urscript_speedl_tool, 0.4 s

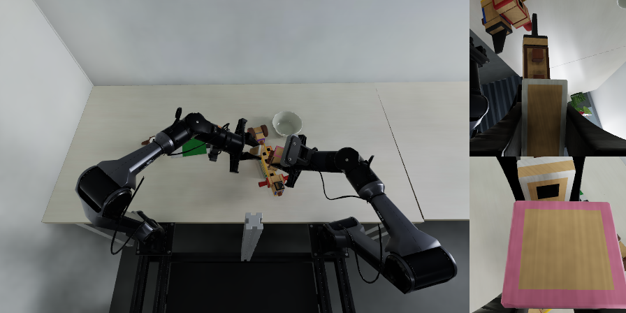R 131 697 370, -67 65 37, 32 -20 93, 31. L 64 665 381, 80 59 2, 17 -26 95, 31. Camera 934, 0 88 48, 100 0 0

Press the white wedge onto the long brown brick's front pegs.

speedl(in_tool([0.000, 0.000, -0.001, -0.01, 0.01, 0.00]), a=5) # right
rq_move(255) # right
speedl(in_tool([-0.012, -0.001, 0.015, -0.01, -0.01, 0.00]), a=5) # left
rq_move(255) # left
